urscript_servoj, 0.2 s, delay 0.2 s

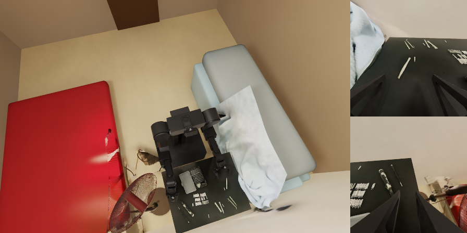R joints -11 1 -2 -103 0 -7 58, 495 -248 101, 82 -12 -56, -16 -99 -3, 33. L joints -5 -5 0 104 5 0 -31, 440 224 53, 93 -1 -37, -1 -100 -1, 99. Camera 384 -202 1591, -37 11 -92, 30 96 0
servoj([-0.1895, 0.0211, -0.0412, -1.7997, 0.0078, -0.1136, 1.0161]) # right
rq_move(170) # right
servoj([-0.0885, -0.0926, 0.0058, 1.8235, 0.0839, 0.0082, -0.5443]) # left
rq_move(3) # left

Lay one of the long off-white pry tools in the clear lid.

servoj([-0.1817, 0.0121, -0.0442, -1.7864, 0.0042, -0.1121, 1.0149]) # right
